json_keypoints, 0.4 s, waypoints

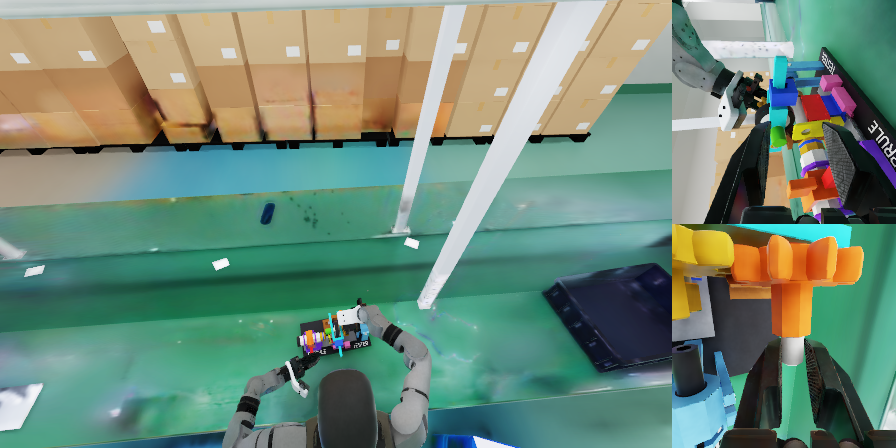R 397 -57 95, 43 31 -85, 87 10 48, 14. L 238 78 109, 41 -89 -18, -7 16 -98, 36. Camera -47 25 1129, 66 -4 -75, -7 -100 -1
{"right": {"points": [345.1, -94.0, 196.4, 382.3, -58.9, 86.5, 411.9, -55.5, 102.8]}, "left": {"points": [189.2, 185.6, 130.2, 236.5, 82.7, 81.5, 240.5, 73.7, 136.9]}}

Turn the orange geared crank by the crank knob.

{"right": {"points": [349.2, -92.4, 221.7, 389.0, -56.9, 113.0, 416.7, -53.6, 129.0]}, "left": {"points": [189.1, 185.7, 130.0, 236.4, 82.7, 81.4, 240.4, 73.8, 136.6]}}
